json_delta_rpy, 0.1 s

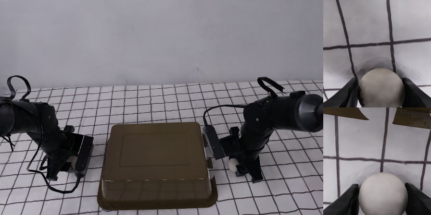R 294 -163 21, 7 1 -100, 98 17 7, 39. L 310 289 23, 11 4 -99, -99 6 -11, 39. Camera 10 16 551, 69 3 -73, 0 -100 -4

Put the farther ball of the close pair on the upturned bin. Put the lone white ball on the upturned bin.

{"right": {"position": {"x": -0.5, "y": -0.3, "z": 13.5}, "rotation": {"roll": 1.0, "pitch": -1.9, "yaw": -0.9}, "grip": 0.36}, "left": {"position": {"x": -1.1, "y": -0.9, "z": 11.3}, "rotation": {"roll": -0.6, "pitch": -1.6, "yaw": 0.3}, "grip": 0.35}}
